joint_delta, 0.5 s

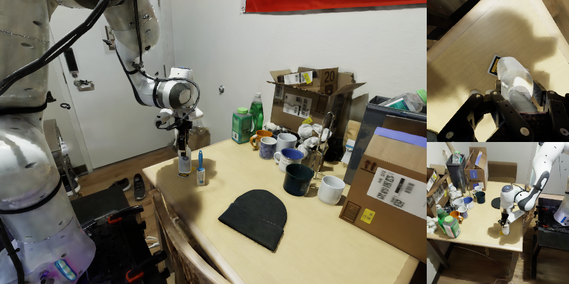R joints 7 17 18 -133 -10 148 69, 470 230 109, -2 2 -100, 60 80 0, 47. Camera 108 -485 579, 52 72 -47, 82 -58 2

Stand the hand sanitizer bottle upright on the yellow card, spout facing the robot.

R501510494507483509499461
